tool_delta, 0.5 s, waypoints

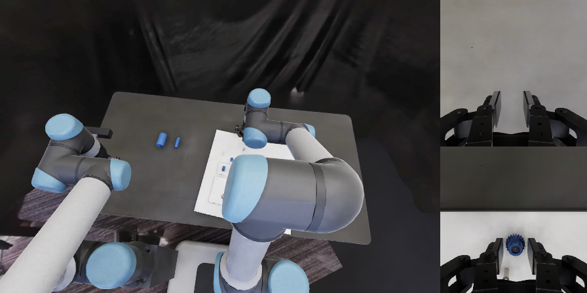R 142 912 480, 0 100 -2, 97 -1 -23, 27. L -396 812 309, 1 100 0, 100 -1 -10, 25. Camera 951, 2 90 44, 100 -2 0

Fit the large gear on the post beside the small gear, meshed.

R499500482500500500521 L499500500500500500499
